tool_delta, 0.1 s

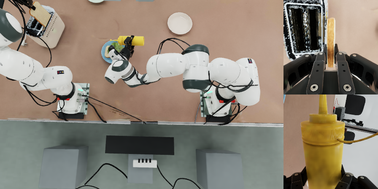R -52 994 595, 38 24 89, -10 -95 30, 62. L -667 851 727, 22 97 -4, 94 -23 -25, 16. Camera 1172, 0 98 21, 100 0 0

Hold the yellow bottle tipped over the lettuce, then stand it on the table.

R488491510502504528460 L489555517487503497501
